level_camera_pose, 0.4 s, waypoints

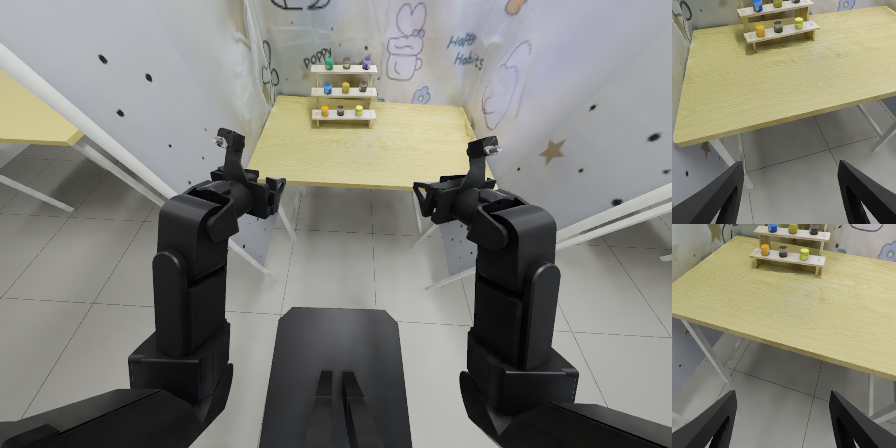R 202 302 262, -24 45 86, 96 0 27, 60. L -137 303 272, 28 45 85, 95 1 -32, 60. Base. Camera 573, 1 88 48, 100 -1 0
R551575315476545586596500527060 L466576318528545585595501468060 B500500500

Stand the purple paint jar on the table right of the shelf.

R551576315476545586596500527059 B519493505
